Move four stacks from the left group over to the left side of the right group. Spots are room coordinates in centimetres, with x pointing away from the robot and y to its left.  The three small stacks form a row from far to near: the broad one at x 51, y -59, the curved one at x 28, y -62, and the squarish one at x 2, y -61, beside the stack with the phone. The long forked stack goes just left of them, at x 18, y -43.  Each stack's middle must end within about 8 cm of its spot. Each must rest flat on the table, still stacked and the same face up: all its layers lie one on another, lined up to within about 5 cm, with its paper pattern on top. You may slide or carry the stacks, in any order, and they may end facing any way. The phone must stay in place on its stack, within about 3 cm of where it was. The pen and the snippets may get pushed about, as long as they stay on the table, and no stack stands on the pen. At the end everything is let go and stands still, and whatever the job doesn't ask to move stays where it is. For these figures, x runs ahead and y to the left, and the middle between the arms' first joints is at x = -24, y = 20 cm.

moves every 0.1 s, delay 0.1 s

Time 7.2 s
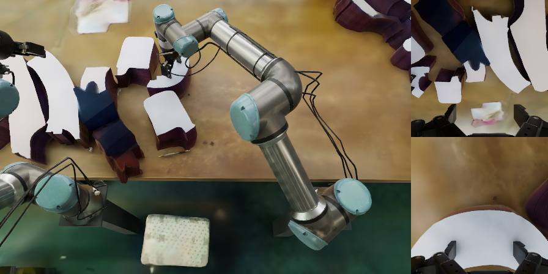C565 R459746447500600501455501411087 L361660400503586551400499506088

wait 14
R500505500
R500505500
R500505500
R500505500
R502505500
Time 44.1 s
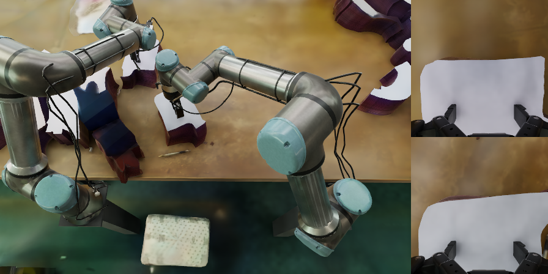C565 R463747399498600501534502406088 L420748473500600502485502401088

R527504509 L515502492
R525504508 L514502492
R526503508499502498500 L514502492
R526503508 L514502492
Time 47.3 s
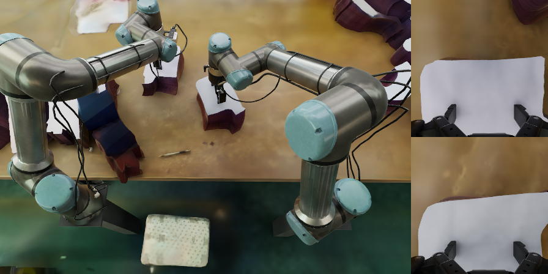C565 R506747415499600501525501403088 L445748462500600502485502401088

R526503508 L515501492
R524502507 L514502493
R524502507 L514502493
R524502507 L514502493
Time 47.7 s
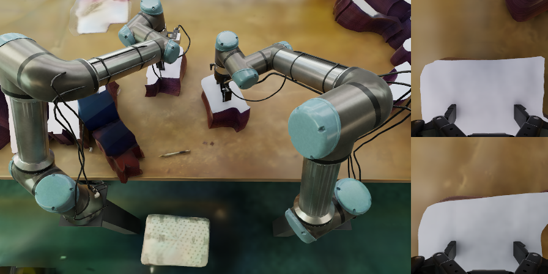C565 R511747418499600502524502403088 L448748461500600502485502401088

R525502508499501499500 L514502493
R525502508 L514503493
R526502508499502499500 L514503493
R526502508 L514503492
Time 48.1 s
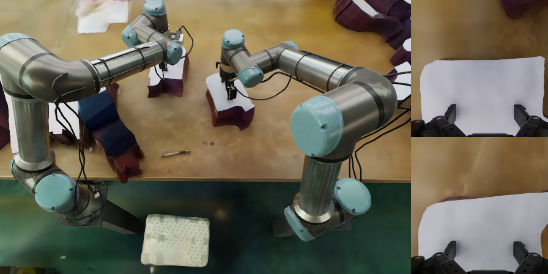C565 R517747420499600502524502403088 L451748459500600502485502401088

R526502508 L515503492
R524502507 L514503493
R524503507499502499500 L514503493
R524503507 L514503493
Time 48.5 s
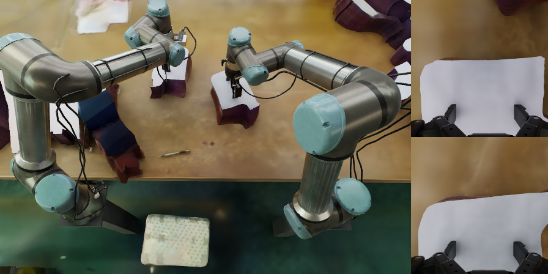C565 R522747422499600502522502403088 L454748458500600502485502401088

R525503508 L514503492
R526502508 L514503492
R526502508499502499500 L514503492
R527502508 L514503492
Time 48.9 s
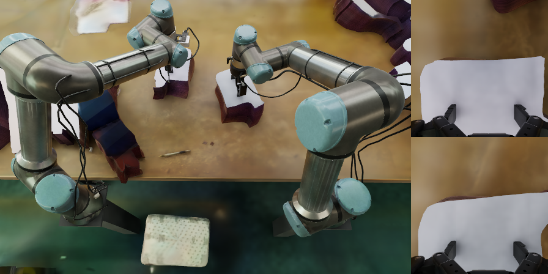C565 R527747424499600501521502402088 L457748457500600502485502401088

R526502508 L514503492
R525502507 L514503493
R524502507 L514503493
R525502507500502499500 L514503493
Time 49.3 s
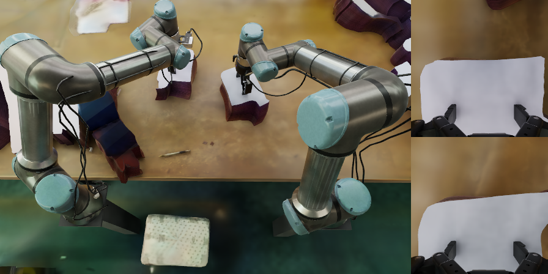C565 R533747426499600501520501402088 L460748456500600502485502401088

R525502507 L514503492
R526502508 L514503492
R526502508 L514503492
R526502508499502500500 L514503492
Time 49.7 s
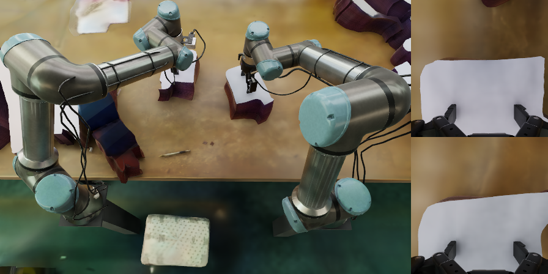C565 R538747428500600502519502402088 L464748454500600502485502401088

R526502508 L514503492
R524502507 L513503493
R523502507 L513503492
R524502507 L514503492
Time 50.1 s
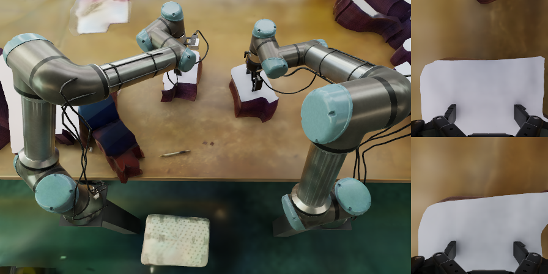C565 R544747430499600502518502402088 L467748453500600502485502401088

R524502507499502499500 L514503492
R525502507 L514503492
R525502507 L514503492
R526502507 L514503492
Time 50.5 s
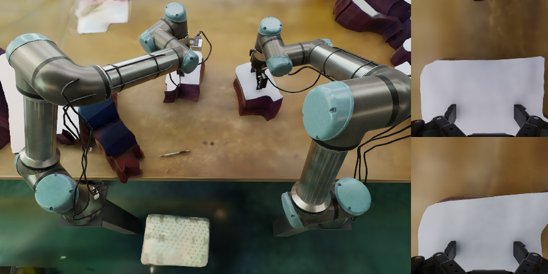C565 R549747432499600502517502401088 L470748452501600502485502401088

R526502507 L515503492
R524502507499501500500 L514503493
R524502507 L514503493
R524502507499502500500 L513503493
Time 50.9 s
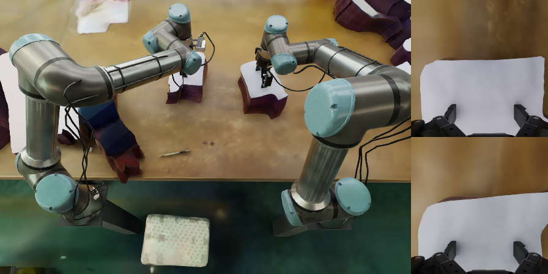C565 R555747434500600502516502401088 L473748450501600502485502401088

R524502507 L513503493
R525502507 L514503492
R525502507 L514504492
R525502507499502499500 L514504492
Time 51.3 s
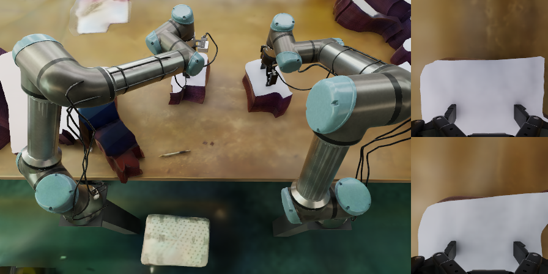C565 R560747436499600502515502401088 L476748449501600502485502401088

R525502507 L514504492
R523503507 L513503492
R524503507 L513503492
R524503507499502500500 L513503492499499501500
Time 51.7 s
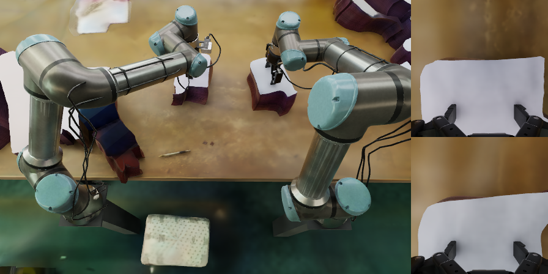C565 R565747438499600502514502401088 L479748448501600502485502401088

R525503507 L514503492
R525503508 L514503492
R525503508 L514503492
R525502508499502499500 L514503492
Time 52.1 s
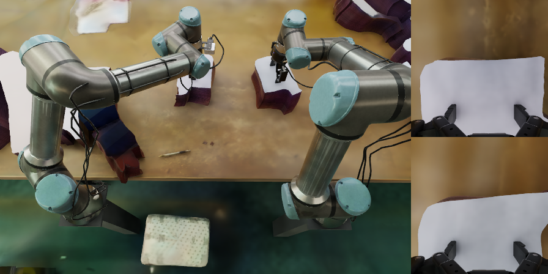C565 R571747440499600502513502401088 L482748447500600502486502401088

R525502507 L514503492
R523502506 L513503493
R524502507 L513504493
R524503507 L514504493
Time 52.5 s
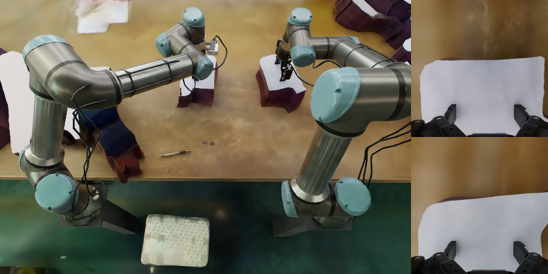C565 R576747442500600502511502401088 L485748445500600501486501401088

R524503507499501500500 L514504492
R525503507 L514503492
R525503507499502500500 L514503492
R525503507 L514503492
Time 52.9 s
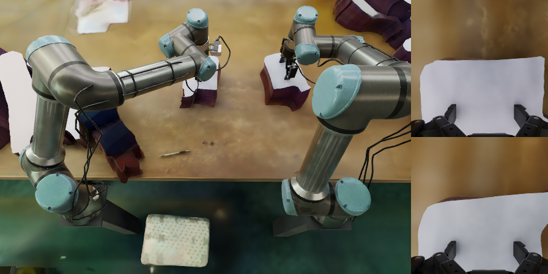C565 R582747444500600502511502401088 L489748444500600502486502401088

R525502508 L514503492
R523502507 L513503492
R523502507499502500500 L513503492
R523502507 L513503492
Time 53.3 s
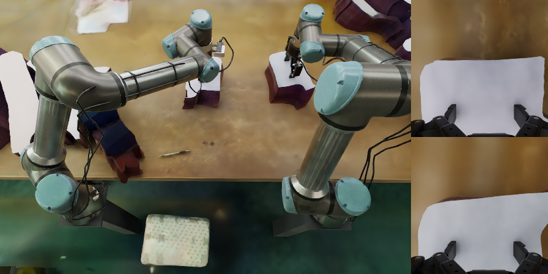C565 R587747446500600502510502400088 L492748443500600501486502401088

R523503507 L514503492
R524503507 L514504492
R524503507 L514504492
R524503507499502500500 L514504492
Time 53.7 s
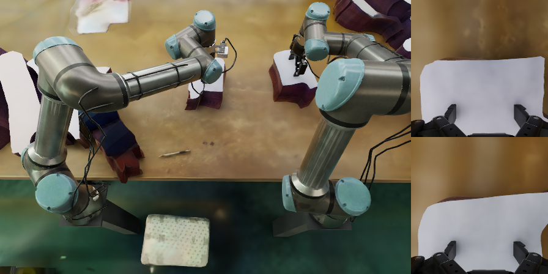C565 R592747448500600502509502400088 L495748441500600501486501401088

R524503507 L514504492
R523502507 L513503492
R523502507 L513503492
R523502507 L513503492
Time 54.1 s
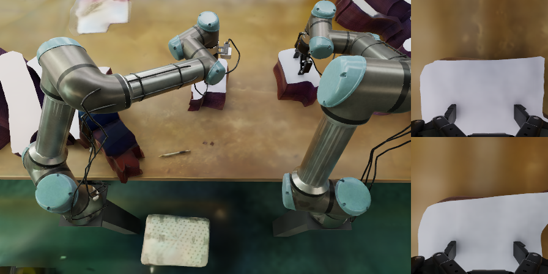C565 R598747450500600502507502400088 L498748440500600502486502401088

R524502507499502500500 L513503492
R524503507 L514504492
R524503508 L514504492
R524503508 L514504492
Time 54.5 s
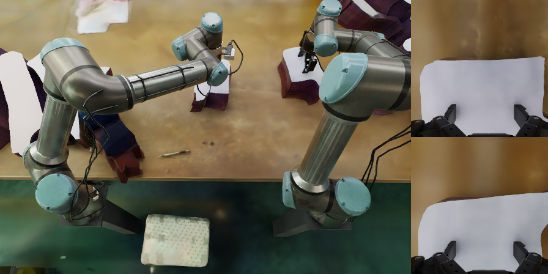C565 R603747452500600502506502400088 L501748439500600501486501401088

R524503508 L514503492
R523503507499502500500 L513503493
R523503506 L513503493
R523503506 L513503493
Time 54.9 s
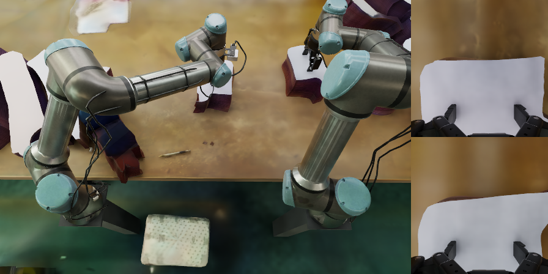C565 R609747454500600502505502400088 L504748438500600501486501401088

R523502507 L513504492
R524502507 L514504492
R524502507499502500500 L514504492
R524503507 L514504492
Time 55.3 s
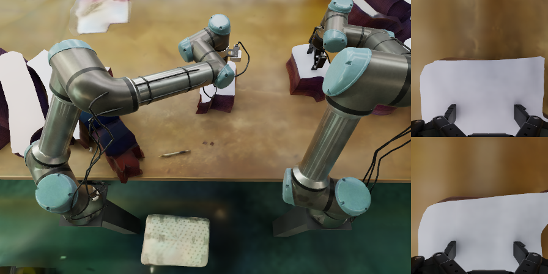C565 R614747456500600502504502400088 L507748436500600501486501401088

R524503508 L514504492
R523503507 L513503492
R523503507 L513503492
R523503507499502500500 L513503492
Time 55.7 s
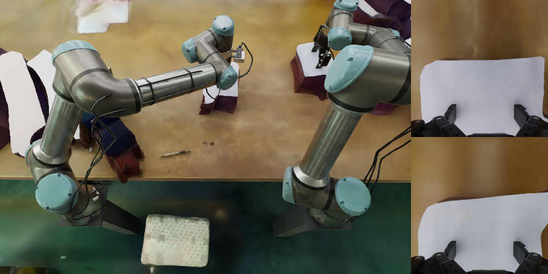C565 R619747458500600502503502400088 L511748435500600501486501401088

R523503507 L513503492
R524503507 L513504492
R524503507 L514504492
R524503507 L514504492
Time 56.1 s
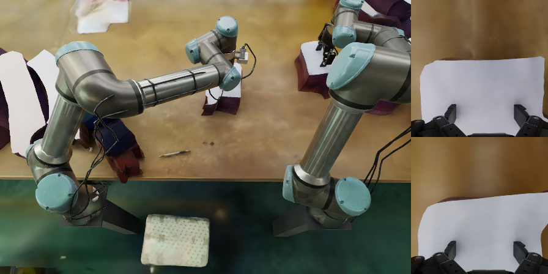C565 R625747460500600502502502400088 L514748434500600501486501401088

R524502507499502500500 L514504492
R523502507 L513504493
R523502507 L513504493
R523503507 L513504493
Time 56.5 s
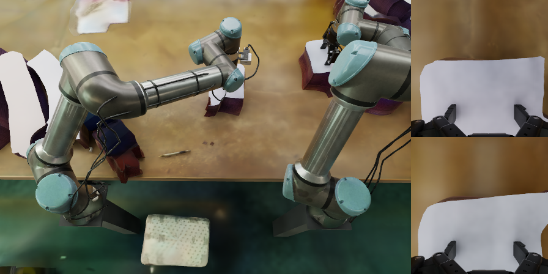C565 R630747462500600502501502400088 L517748432500600501486501401088

R523503507 L513504492
R524503507499501500500 L513503492
R524503507 L514503492
R524503507499502500500 L514504492
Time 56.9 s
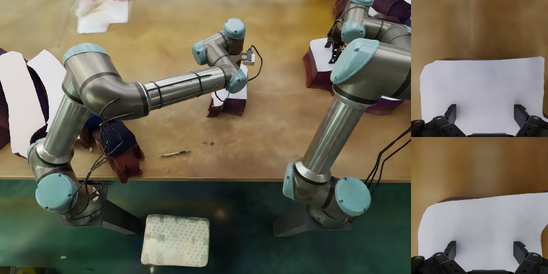C565 R636747464500600502500502400088 L520748431500600501486501401088

R524503507 L514504492
R523503507 L513504492
R523503507 L513504492
R523503507499502500500 L513504492
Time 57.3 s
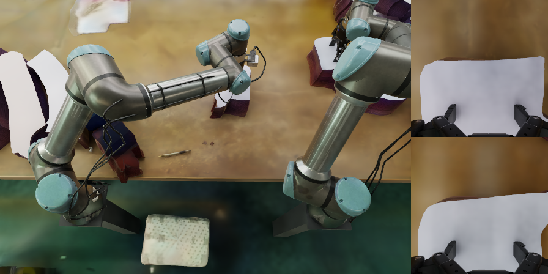C565 R641747466500600502499502400088 L523748430500600501486501401088

R523503507 L513504492
R524503507 L513504492
R524503507 L513504492
R525503507 L514504492
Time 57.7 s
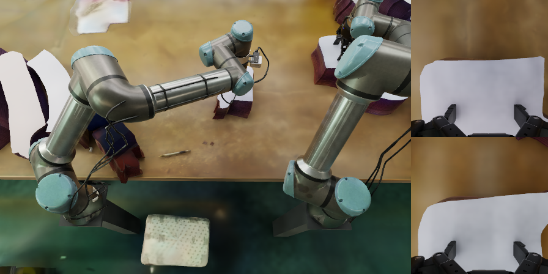C565 R646747468500600502498502400088 L526748429500600501486501401088

R525503507499502500500 L514504492
R523503506 L513504492
R523503506 L513504492
R523503506 L513504492
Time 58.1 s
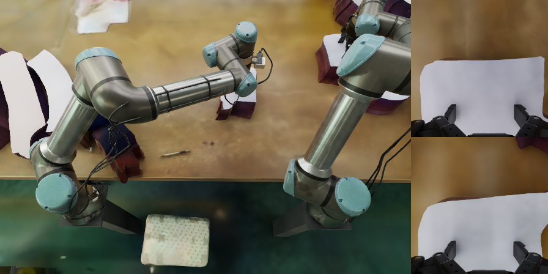C565 R652747470500600502497502400088 L529748427500600501486501401088

R523503507 L513504492
R524504507499502500500 L513504492
R524504507 L513504492
R524504507 L514504492
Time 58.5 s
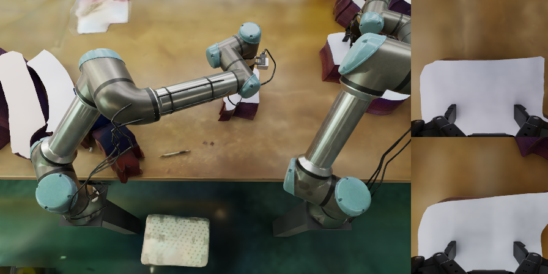C565 R657747472500600502496502400088 L532748426500600501486501401088

R524504507 L514504492
R523504506 L513504493
R523503506499502500500 L513504493
R523503506 L513504493
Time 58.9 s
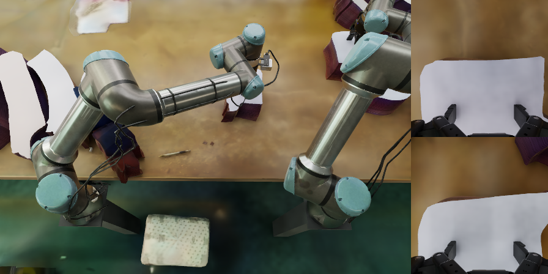C565 R663747474500600502495502400088 L536748425500600501486501401088

R524503507 L513504492
R524504507 L513504492
R524504507 L513504492
R524504507499502500500 L513504492
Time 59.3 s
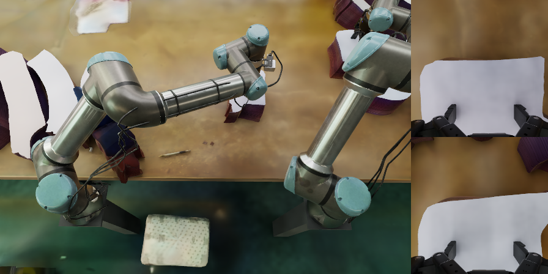C565 R668747476500600502493502400088 L539748424500600501486501401088

R524504507 L514504492
R523504506 L513504492
R523504506 L513504492
R523504506 L513504492
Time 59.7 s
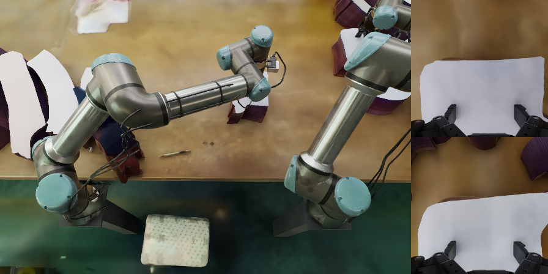C565 R673747479500600502492502400088 L542748422500600501486501401088

R524504507499502500500 L513504492
R524504507 L513504492
R524504507 L513504492
R524504507 L514504492
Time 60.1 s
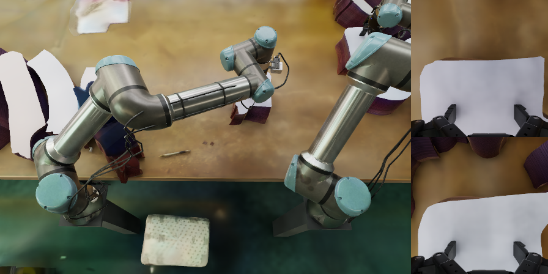C565 R679747481500600502491502400088 L545748421500600501486501401088

R524504507 L514504492
R523504506499501500500 L513504492
R520504505 L511504493
R517504503 L509504494
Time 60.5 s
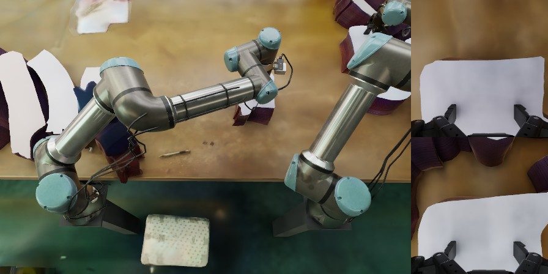C565 R684747483500600502490502400088 L548748420500600501486501401088

R517504503499502501500 L509504494
R518504504 L510504494
R517504504 L509505494
R515504503 L508505494
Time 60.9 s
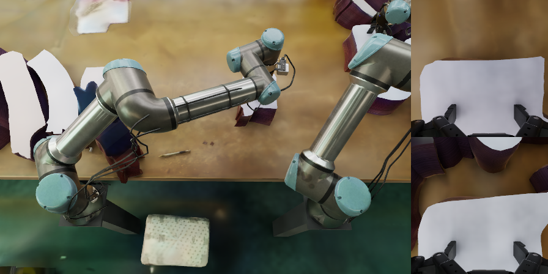C565 R688747484500600502489502401088 L550748419500600501486501401088

R511504502 L506505495
R508504501 L504505495
R505498499 L503499496
R503492499 L502493496
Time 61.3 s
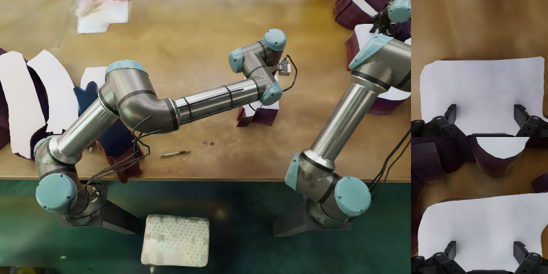C565 R691747485500600502489502401088 L552748418500600501486501401088

R502469498 L501469496
R502446498 L501446497
R501448499 L501448498
R501457500 L501457499
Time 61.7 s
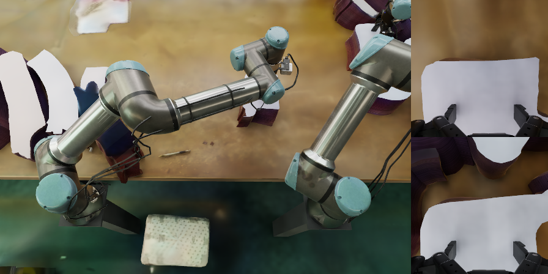C565 R691742485499600501489500401088 L552743417499600501486501401088

R501473500 L501471499
R501486499 L500484499
R500500500 L500500500
R500500500 L500500500
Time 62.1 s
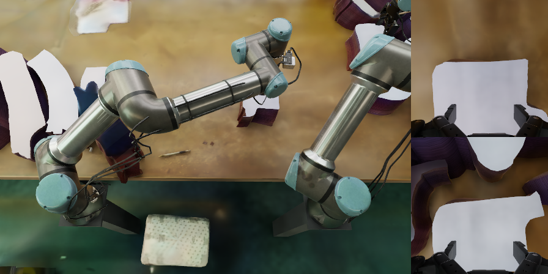C565 R691735485499600501489501401088 L552736417499600501486500401088

hold
hold
L500497500
L500496500
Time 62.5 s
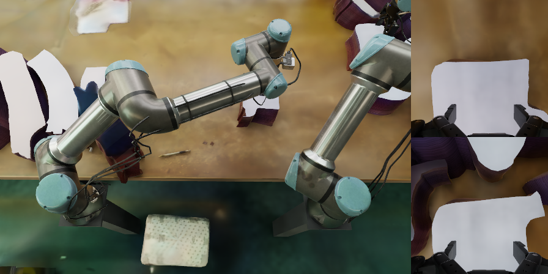C565 R692736485499600501489501401088 L552738417499600501486501401088

L500496500
L500496500
L500498500
hold
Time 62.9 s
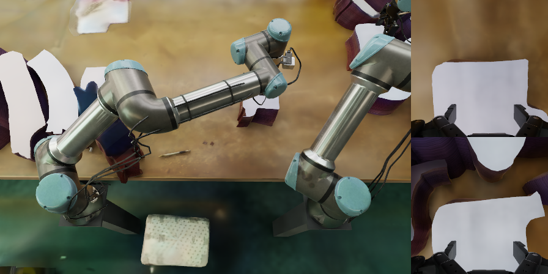C565 R692736485499600501489501401088 L552737417500600501486501401088

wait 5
L498498500
L493492500500499501500
L484483499500498501500
L473470498500497501500
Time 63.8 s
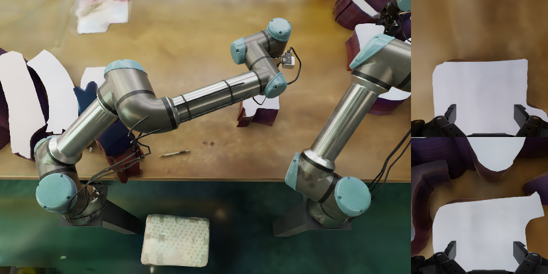C565 R692735485500600501489501401088 L552736417500600501486501401088

L460458496500495500500
L447447494500494500500
L433438490500492500500
L419432486500491500500
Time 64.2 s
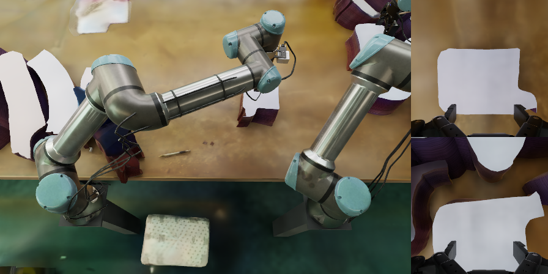C565 R692735485500600501489501401088 L543727417499600501490501401088

L405428481500490500500
L391428475500489500500
L413446478500491500500
L403449473500490500500
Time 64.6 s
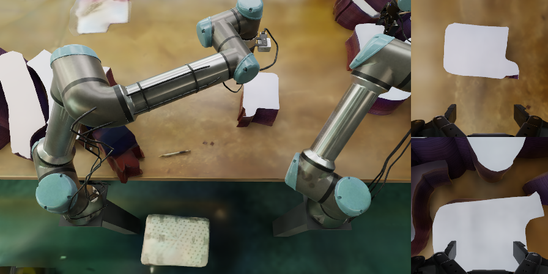C565 R692735485500600501489501401088 L522710414499600501498501400088

L393454467500489500500
L375457458500488500500
L398467465500490500500
L388474458500490499500
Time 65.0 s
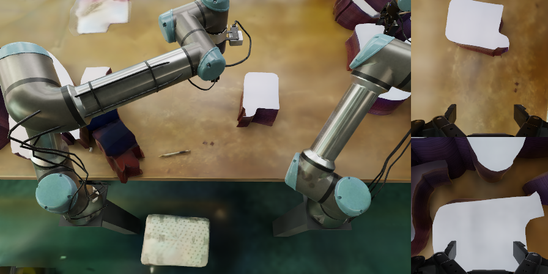C565 R692735485500600501489501401088 L496698407499600501507501400088

L380483452500489499500
L404489461500491500500
L391497453500490500500
L383507447500489500500
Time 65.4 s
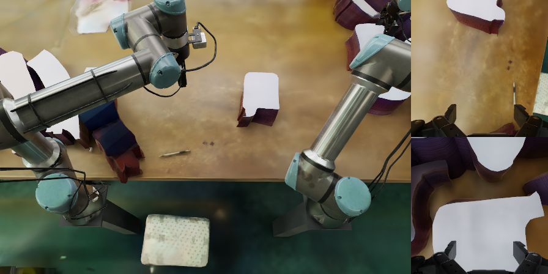C565 R692735485500600501489501401088 L469693398499600500515501401088

L406508457500491500500
L396518450500490500500
L391529445500489500500
L414526455500491500500
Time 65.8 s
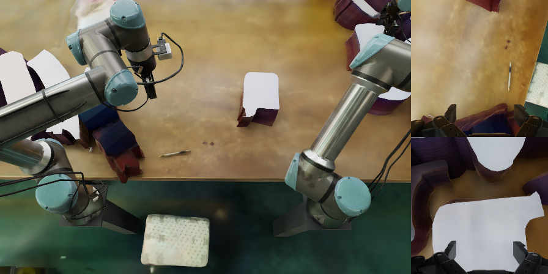C565 R692735485500600501489501401088 L444694388499600500524501403088

L407536450500490500500
L406546448500490500500
L401557443500489500500
L423548455500492499500
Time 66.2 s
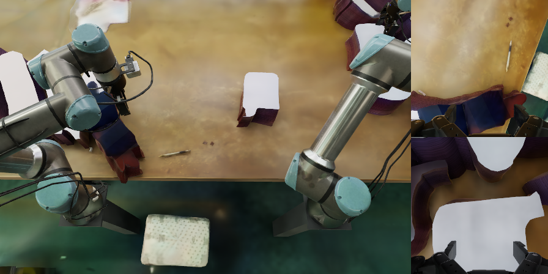C565 R692735485500600501489501401088 L420702376499600500532501405088

L426555455500491499500
L431559457500491499500
L432565457500491500500
L436568459499491500500
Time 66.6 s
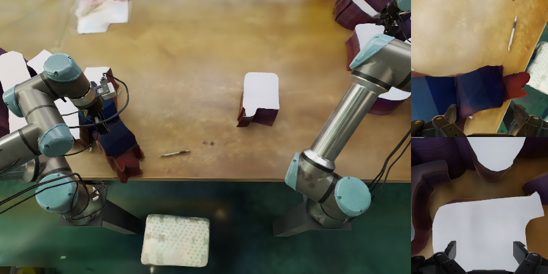C565 R692735485500600501489501401088 L401715366500600500539500408088

L444566463499492500500
L454559469499493500500
L464549476500495500500
L475536483500496500500
